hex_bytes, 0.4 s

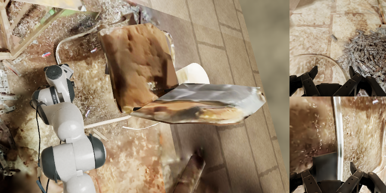R 669 1330 593, 55 82 17, 78 -57 25, 89. L -297 973 -88, -19 87 45, 93 2 37, 89. Camera 1376, 65 67 37, 71 -70 0

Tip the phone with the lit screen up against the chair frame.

7F980880280080080072B800800800800800800000
